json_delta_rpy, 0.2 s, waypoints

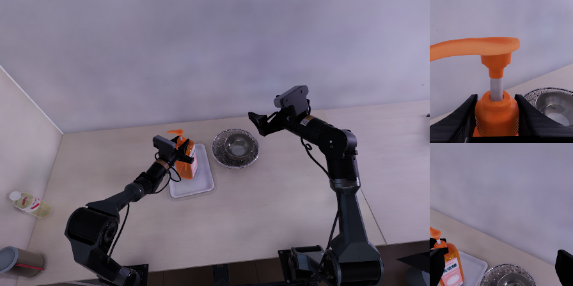R 344 -187 493, 81 49 -33, 51 -86 -1, 100. L 436 79 238, 84 -52 -14, -53 -85 1, 35. Camera -102 -15 999, 56 -3 -83, -9 -100 -3

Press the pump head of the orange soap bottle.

{"right": {"position": {"x": 0.0, "y": -0.1, "z": -0.1}, "grip": 1.00}, "left": {"position": {"x": -0.7, "y": -1.2, "z": -8.4}, "rotation": {"roll": 0.0, "pitch": -1.6, "yaw": -1.0}, "grip": 0.00}}
